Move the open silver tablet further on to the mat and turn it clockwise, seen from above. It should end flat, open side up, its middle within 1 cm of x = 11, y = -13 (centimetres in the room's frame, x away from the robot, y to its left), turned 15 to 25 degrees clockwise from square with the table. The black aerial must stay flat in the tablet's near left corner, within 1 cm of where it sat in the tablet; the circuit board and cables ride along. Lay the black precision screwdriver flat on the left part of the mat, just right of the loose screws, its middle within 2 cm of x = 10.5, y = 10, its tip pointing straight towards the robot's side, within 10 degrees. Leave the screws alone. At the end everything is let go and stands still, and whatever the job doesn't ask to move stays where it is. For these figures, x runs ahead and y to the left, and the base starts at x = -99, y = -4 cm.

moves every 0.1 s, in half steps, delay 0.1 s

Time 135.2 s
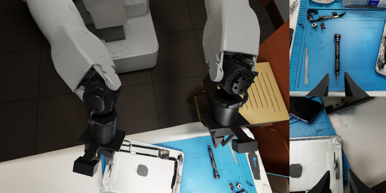C573 R468626240488573433403504523025e422588371 L551629251508574434401499487021e548583395 E500536

hold
hold
hold
hold
hold
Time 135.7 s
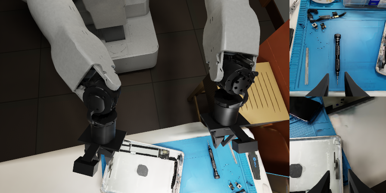C573 R468626240488573433403504523025e422588371 L551629251508574434401499487021e548583395 E500536

hold
hold
hold
hold
hold
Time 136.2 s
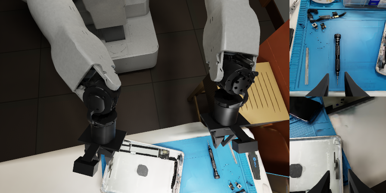C573 R468626240488573433403504523025e422588371 L551629251508574434401499487021e548583395 E500536

done
